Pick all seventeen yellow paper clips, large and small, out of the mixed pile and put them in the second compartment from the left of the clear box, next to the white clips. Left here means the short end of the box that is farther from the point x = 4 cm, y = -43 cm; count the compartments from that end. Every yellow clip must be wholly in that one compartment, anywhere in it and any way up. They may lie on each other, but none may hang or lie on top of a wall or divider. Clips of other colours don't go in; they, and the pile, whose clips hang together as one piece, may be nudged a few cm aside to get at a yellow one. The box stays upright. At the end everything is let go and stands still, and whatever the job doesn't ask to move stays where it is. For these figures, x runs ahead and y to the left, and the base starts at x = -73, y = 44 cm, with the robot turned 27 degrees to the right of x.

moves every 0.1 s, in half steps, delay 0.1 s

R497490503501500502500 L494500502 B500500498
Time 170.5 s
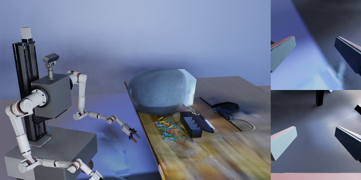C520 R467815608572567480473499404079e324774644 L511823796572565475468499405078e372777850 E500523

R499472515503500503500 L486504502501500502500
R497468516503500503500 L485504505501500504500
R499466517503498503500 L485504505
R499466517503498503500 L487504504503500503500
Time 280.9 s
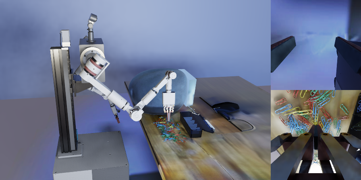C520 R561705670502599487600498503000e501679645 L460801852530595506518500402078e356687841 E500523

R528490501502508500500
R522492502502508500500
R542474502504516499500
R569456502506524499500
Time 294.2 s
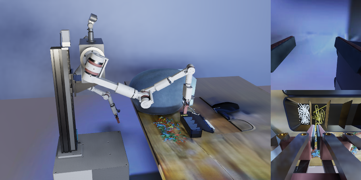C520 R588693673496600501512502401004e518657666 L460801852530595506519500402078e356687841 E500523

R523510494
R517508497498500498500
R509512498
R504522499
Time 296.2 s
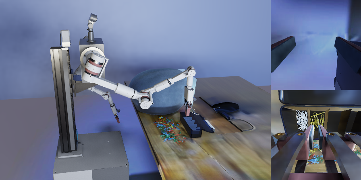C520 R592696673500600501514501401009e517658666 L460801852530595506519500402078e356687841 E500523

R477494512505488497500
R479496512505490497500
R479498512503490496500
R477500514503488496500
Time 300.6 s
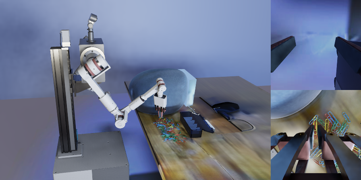C520 R548709692508593535587510452008e478691659 L460801852530595506519500402078e356687841 E500523

R497504504502492498500
R497502504
R499504504
R503504505
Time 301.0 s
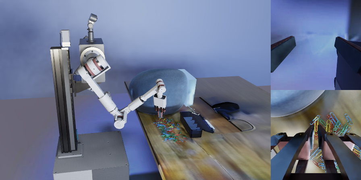C520 R548709693508593537589510456008e477692658 L460801852530595506519500402078e356687841 E500523

R503504505502502500500
R503504507
R501504506
hold
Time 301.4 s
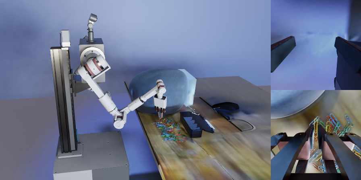C520 R549710694509592538589510456008e476692659 L460801852530595506519500402078e356687841 E500523

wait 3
R502500502
R503500507500502498500
R502500509
R502502509502500498500
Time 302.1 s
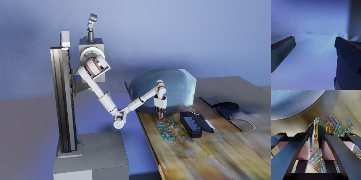C520 R549711695509592538589510455008e476692659 L460801852530595506519500402078e356687841 E500523

R503500507
R503500507
R503500507
R501502504
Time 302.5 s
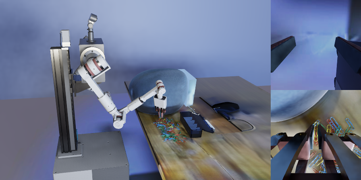C520 R549711696510592539589509455008e475692660 L460801852530595506519500402078e356687841 E500523

R502506502
R502508500
R500508500
R500504502
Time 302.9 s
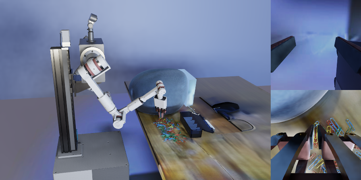C520 R550712697510592539589509455008e475693660 L460801852530595506519500402078e356687841 E500523

hold
hold
hold
R500500500500502498492
R500500500500502498492
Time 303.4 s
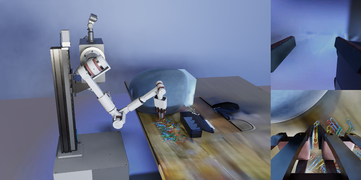C520 R550712697510591539589509455008e474693660 L460801852530595506519500402078e356687841 E500523

hold
hold
hold
R500480500
R500460500
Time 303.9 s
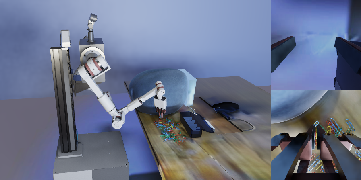C520 R550712697511591539588509454004e474693660 L460801852530595506519500402078e356687841 E500523

R502474500
R502492500
hold
hold
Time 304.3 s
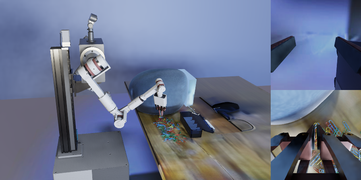C520 R550708697511591539589508454004e477692661 L460801852530595506519500402078e356687841 E500523

R511498494498502502509
R523496488497506504500
R525494488497508504500
R525494488495508503500
R525492486495508503500
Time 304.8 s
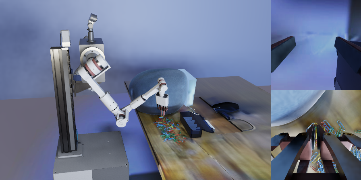C520 R554707695511592536586509450004e480690661 L460801852530595506519500402078e356687841 E500523

R525492486495508503500
R525494486496506501500
R520494489496506501500
R543474475491516506500
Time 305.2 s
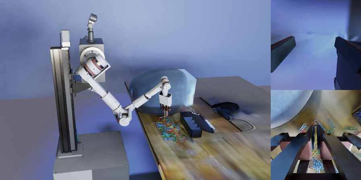C520 R559706692511594533583510445004e487687661 L460801852530595506519500402078e356687841 E500523

R572452460484526509500
R583438456482528509500
R583436456484528509500
R581438458484528509500
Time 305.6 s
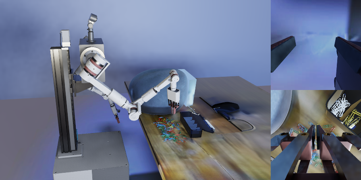C520 R573697683509598520570508429003e501676661 L460801852530595506518500402078e356687841 E500523

R581438458482528511500
R547462476491516506500
R513486496
hold
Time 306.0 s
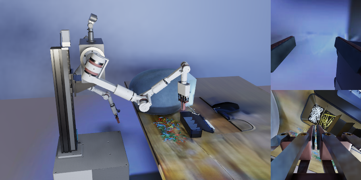C520 R585688677505599510558505419003e515662661 L460801852530595506519500402078e356687841 E500523

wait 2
R509504496498504502500
R518512491493510503500
R522512490493510505500
R522512492495510505500
